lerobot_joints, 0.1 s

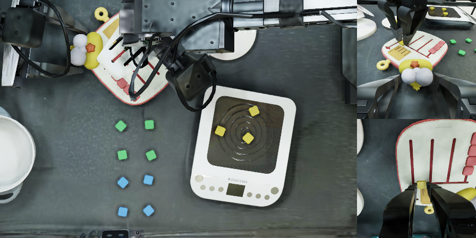R joints -1 22 8 -1 58 -133, 10 -35 34, 1 1 -100, -68 73 0, 13. L joints 5 19 58 16 -49 -7, -9 59 18, -14 -87 -47, -99 13 5, 54. Camera -114 -1 884, 0 -11 -99, 0 -99 11
{"right_j1.pos": -1.0, "right_j2.pos": 22.3, "right_j3.pos": 8.0, "right_j4.pos": -0.7, "right_j5.pos": 57.9, "right_j6.pos": -132.7, "right_grip.pos": 20, "left_j1.pos": 5.3, "left_j2.pos": 19.2, "left_j3.pos": 57.8, "left_j4.pos": 15.8, "left_j5.pos": -49.3, "left_j6.pos": -7.0, "left_grip.pos": 86}

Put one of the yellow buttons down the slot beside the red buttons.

{"right_j1.pos": 0.2, "right_j2.pos": 23.3, "right_j3.pos": 7.2, "right_j4.pos": -0.8, "right_j5.pos": 58.1, "right_j6.pos": -131.9, "right_grip.pos": 0, "left_j1.pos": 5.3, "left_j2.pos": 19.2, "left_j3.pos": 57.8, "left_j4.pos": 15.8, "left_j5.pos": -49.3, "left_j6.pos": -7.0, "left_grip.pos": 23}
